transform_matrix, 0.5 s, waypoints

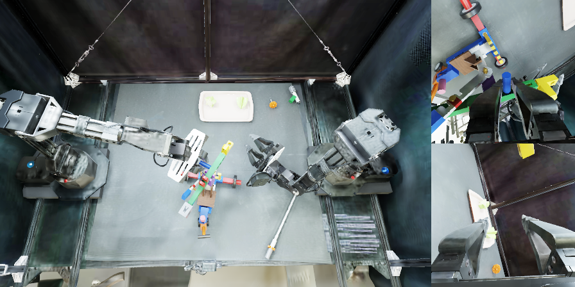R 69 -143 137, 74 68 -2, 24 -24 94, 46. L -32 13 191, 14 -36 -92, 82 -49 31, 12. Camera -319 -5 974, 41 -2 -91, -2 -100 2
right matrix: -0.634 0.238 0.736 0.069 0.696 -0.238 0.677 -0.143 0.337 0.942 -0.015 0.137; gripper: 0.046
left matrix: 0.562 0.816 0.138 -0.032 0.795 -0.486 -0.363 0.013 -0.229 0.314 -0.921 0.191; gripper: 0.012

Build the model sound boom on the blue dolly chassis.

right matrix: -0.156 0.422 0.893 0.099 0.717 -0.573 0.396 -0.166 0.679 0.703 -0.213 0.122; gripper: 0.047
left matrix: 0.563 0.815 0.138 -0.032 0.794 -0.487 -0.362 0.013 -0.228 0.313 -0.922 0.191; gripper: 0.000
